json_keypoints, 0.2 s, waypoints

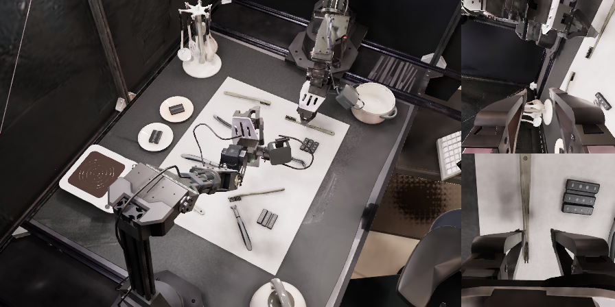R -65 -175 44, -3 10 -99, -11 99 10, 27. L 19 -32 167, 16 -97 -18, -27 13 -95, 28. Camera -244 589 989, 27 -49 -83, -88 -48 0
{"right": {"points": [-62.0, -187.6, 162.9, -62.4, -198.3, 41.1, -67.7, -152.3, 46.0]}, "left": {"points": [-0.6, 84.1, 189.0, 12.3, -29.1, 144.3, 25.1, -35.6, 190.4]}}

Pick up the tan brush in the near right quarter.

{"right": {"points": [-61.3, -190.9, 147.8, -60.7, -207.8, 26.7, -65.2, -161.6, 29.2]}, "left": {"points": [-0.6, 84.2, 189.0, 12.3, -29.1, 144.4, 25.1, -35.5, 190.3]}}
